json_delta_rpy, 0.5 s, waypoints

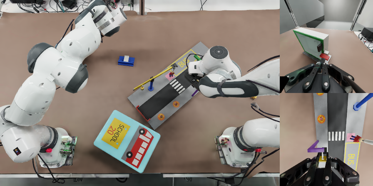R 325 -318 116, 5 -7 -100, 77 64 0, 24. L 593 396 144, -13 82 -56, 99 16 0, 0. Camera -80 21 1045, 34 1 -94, 0 -100 -1

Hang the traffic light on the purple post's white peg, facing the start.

{"right": {"position": {"x": -6.6, "y": 6.8, "z": -0.4}, "rotation": {"roll": 0.1, "pitch": -0.1, "yaw": 0.1}, "grip": 0.00}, "left": {"position": {"x": 0.0, "y": 0.0, "z": -0.2}, "rotation": {"roll": 0.0, "pitch": 0.3, "yaw": -0.3}}}
